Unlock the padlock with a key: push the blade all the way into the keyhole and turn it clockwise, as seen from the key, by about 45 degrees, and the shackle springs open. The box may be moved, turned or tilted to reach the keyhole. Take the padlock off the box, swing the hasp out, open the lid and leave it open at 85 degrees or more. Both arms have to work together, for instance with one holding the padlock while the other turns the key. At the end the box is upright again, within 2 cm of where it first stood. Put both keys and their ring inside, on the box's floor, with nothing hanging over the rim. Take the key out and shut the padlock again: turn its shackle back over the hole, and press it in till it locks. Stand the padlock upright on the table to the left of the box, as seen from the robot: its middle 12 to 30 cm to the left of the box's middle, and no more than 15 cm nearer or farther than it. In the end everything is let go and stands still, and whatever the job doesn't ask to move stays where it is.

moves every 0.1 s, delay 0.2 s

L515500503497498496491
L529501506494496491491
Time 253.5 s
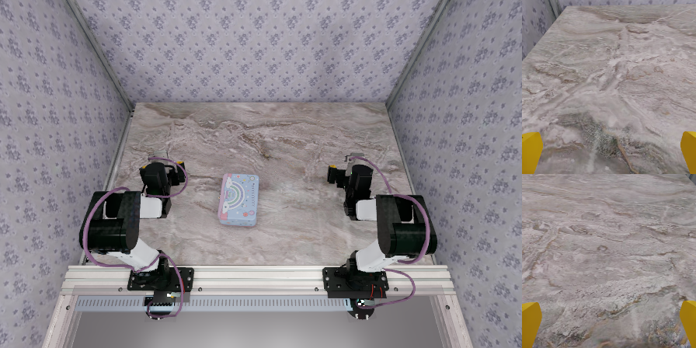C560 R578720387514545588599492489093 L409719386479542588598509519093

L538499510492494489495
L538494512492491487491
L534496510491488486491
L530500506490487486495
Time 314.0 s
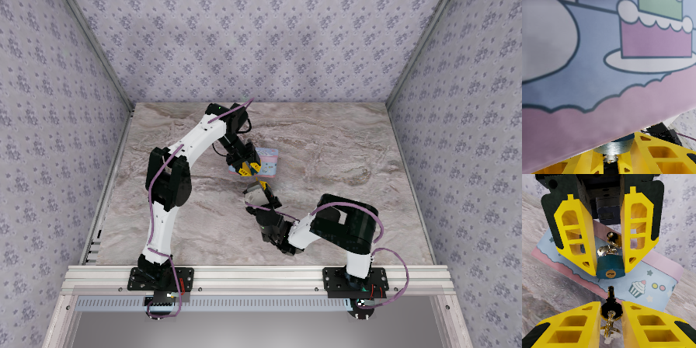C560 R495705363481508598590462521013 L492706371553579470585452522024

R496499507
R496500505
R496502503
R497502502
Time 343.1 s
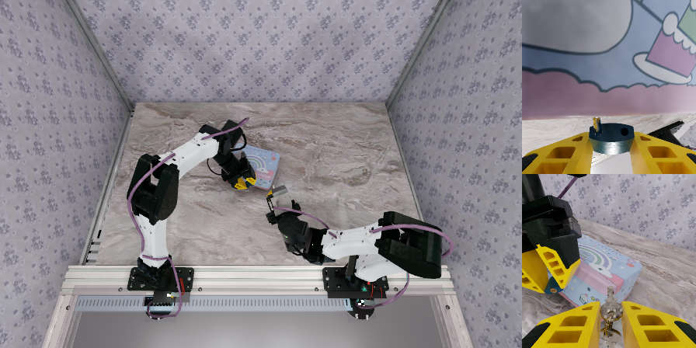C560 R512696352473516595594483529013 L487717362553583482584451524024

R539522491480489495490 L514496512524489492490
R539523489479487495490 L515495514525489492490
R539525487478486495490 L515494516526488491490
R537526485478485496490 L515493517525488491490
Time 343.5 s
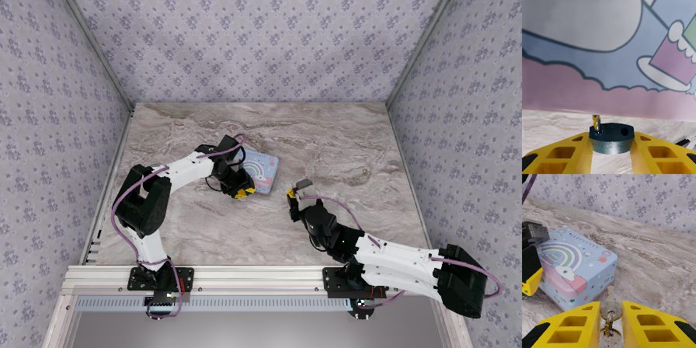C560 R527694352468526591593492535013 L487723358555583498581447524024

R518525483481485495490 L514496517527487489490
R500521483486485495490 L513501515528485489490
R487513484491486496490 L512505512527484488490
R491504490495491497490 L512508511526482487490
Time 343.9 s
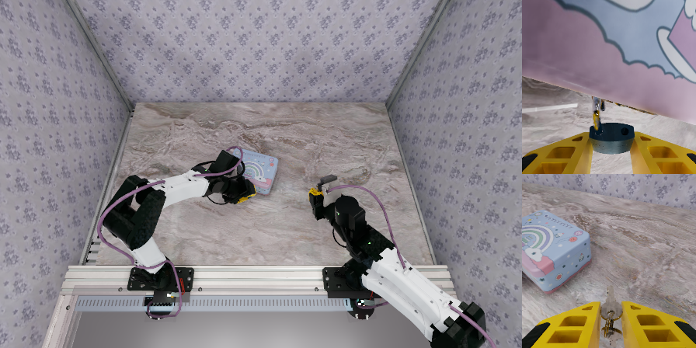C560 R539699351464539585592498540013 L488727358559578521576437517024

R494498494498494498490 L511503511518482488490
R496496497499496499490 L510499510511482489490
R497494498 L509497511507482490490
R498493500 L508496510506482491490
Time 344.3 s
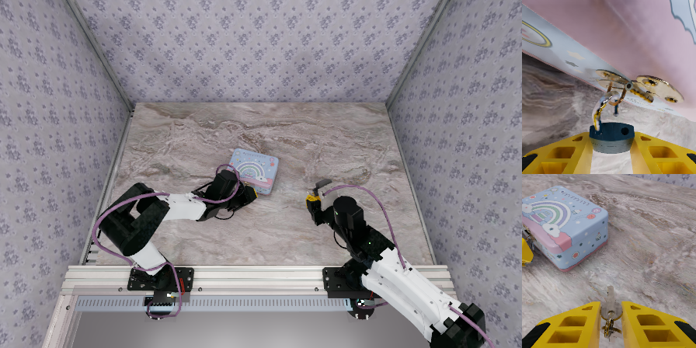C560 R537702349459544580589498546013 L490730359561566545569428512024

R500496501 L508495510506483491490
R500498501 L507494510506483491490
L507493511506483491490
L506492511507482491490
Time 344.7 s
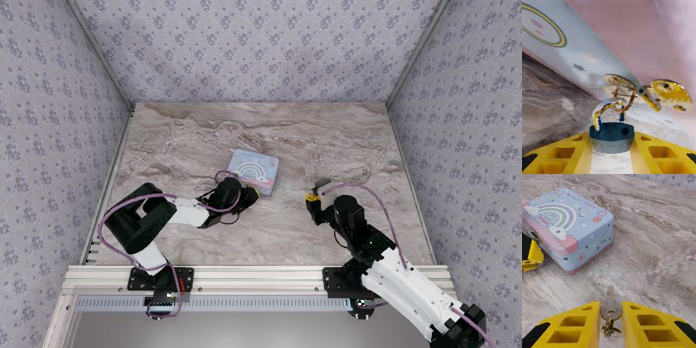C560 R536700349458543580588498547013 L491731360557561555563425518024

L502490511506486492490
L497488511505490493490
L494486512504493495490
L493485512504495495490
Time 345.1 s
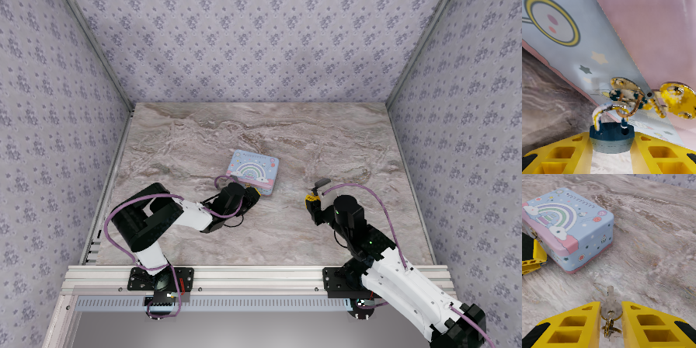C560 R536700349458543580588498547013 L492731360553558562559422523024

L491483512504495495490
L490481511504496495490
L493480510504497495490
L495480509504499496490
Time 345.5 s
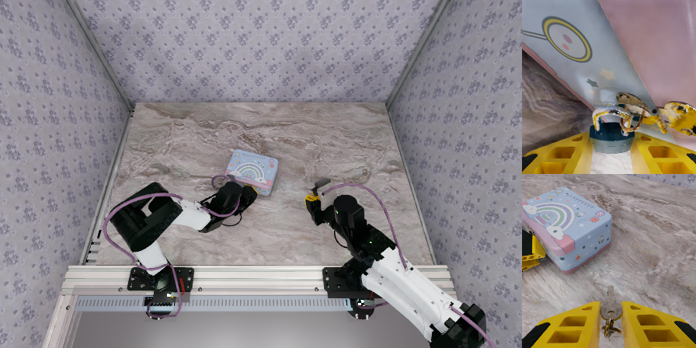C560 R536700349458543580588498547013 L489731362551558563557422525024

L496482503504499496490
L496482497505500496490
L497481494505500496490
L499481494505500496490
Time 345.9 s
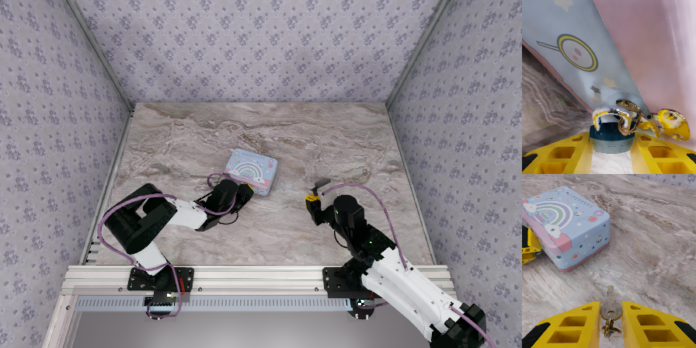C560 R536700349458543580588498547013 L486729362551558564557422526024

L502481495505500497490
L502482495504499497490
L502484494504499497490
L501485493504499497490
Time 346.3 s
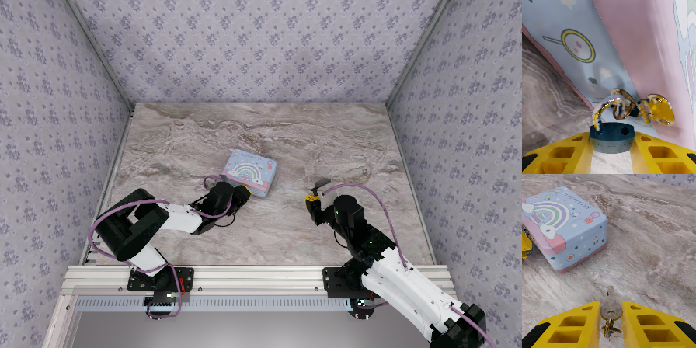C560 R536700349458543580588498547013 L484727360552557564556421525024

L501485495504498497490
L501486499504498498490
L502486502504497497490
L502487503504497497490
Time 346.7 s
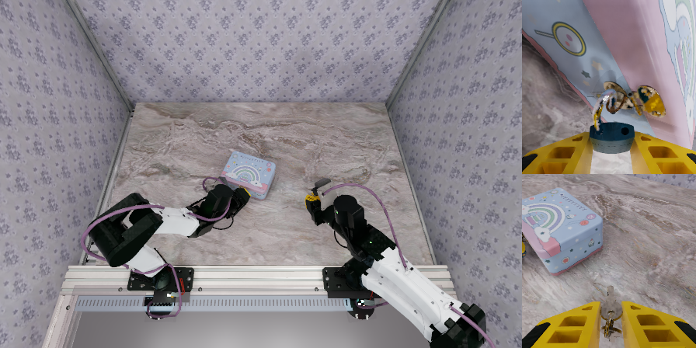C560 R536700349458543580588498547013 L484727357553557563557421524024

L502487504504497497490
L502487504504497497490
L503486504504497497490
L503487504504497497490
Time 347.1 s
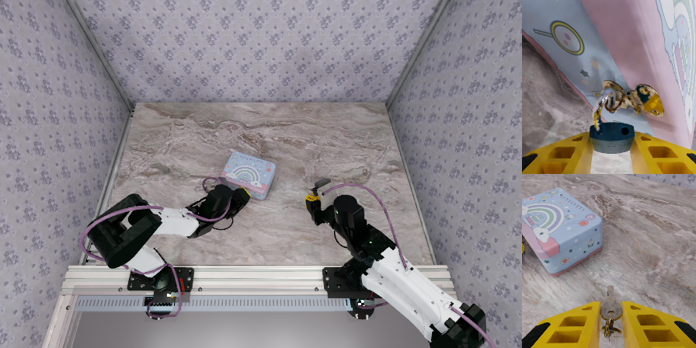C560 R536700349458543580588498547013 L484726357552557563557421524024

L502490504503498497490
L502494503502499498490
L502495503
L502495502
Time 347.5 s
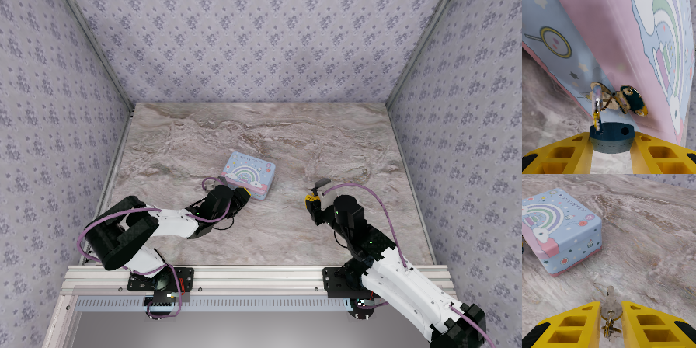C560 R536700349458543580588498547013 L484725357552555565555420524024

L502495502
L502495502
L502496502
L502496502
L502497502
L502498501
L501498501
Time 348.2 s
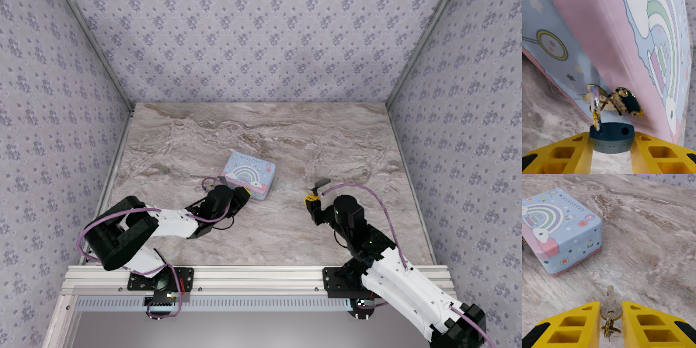C560 R536700349458543580588498547013 L484724358552554566555419523024

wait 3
L500501501
L500503502
L497503503
L495504502
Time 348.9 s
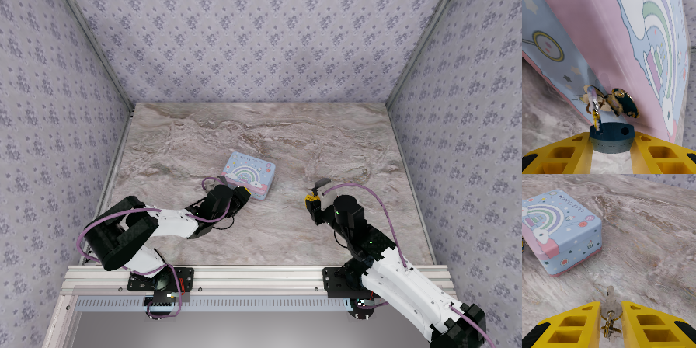C560 R536700349458543580588498547013 L484723358553553566554419523024

L493506501
L492506500
L491505499
L490505498
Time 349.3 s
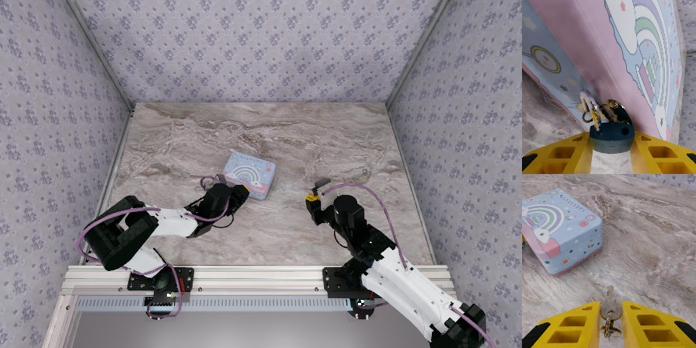C560 R536700349458543580588498547013 L483723360552552568552418523024

L492506496499502502490
L494508495498502503490
L496510493498502503490
L496509494498503503490
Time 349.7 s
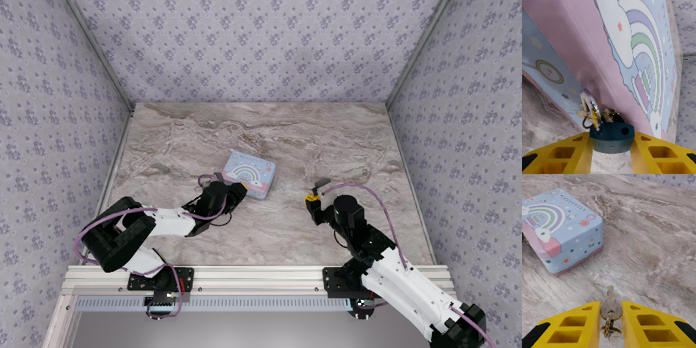C560 R536700349458543580588498547013 L482721361552551568551417522024

L496510494498502503490
L496509494498502503490
L496508495498502503490
L498506496
L498504498
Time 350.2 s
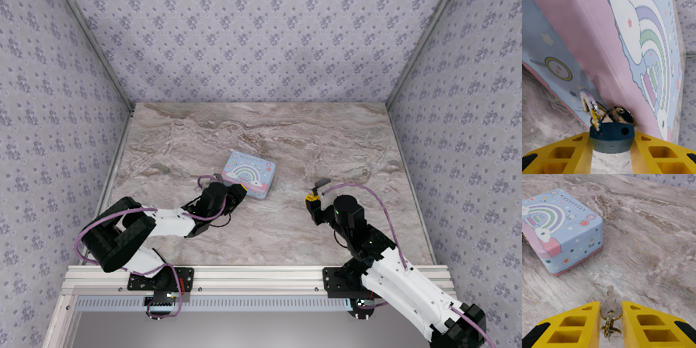C560 R536700349458543580588498547013 L481723360552552567553418522024

L499504498
L498504498
L498503498
L499503499
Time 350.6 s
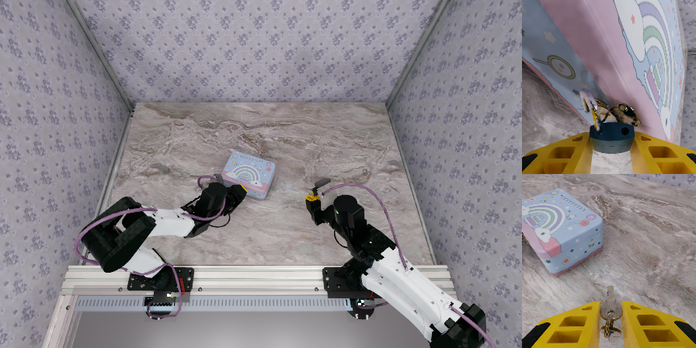C560 R536700349458543580588498547013 L481723360553553567554418522024

hold
hold
hold
hold
